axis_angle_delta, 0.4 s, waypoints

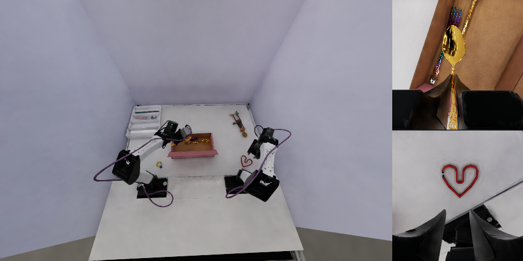R 151 -391 133, 22 -15 -96, -61 -79 -1, 36. L 292 97 116, 37 -57 -74, -91 -40 -14, 5. Camera -167 16 957, 54 -3 -84, -3 -100 1

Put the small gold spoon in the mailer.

right rotation: 0.23 -0.33 0.91 0.1; gripper: 3.6
left position: 2.1 -6.8 -1.1; rotation: -0.12 -0.35 -0.93 14.0; gripper: 0.0
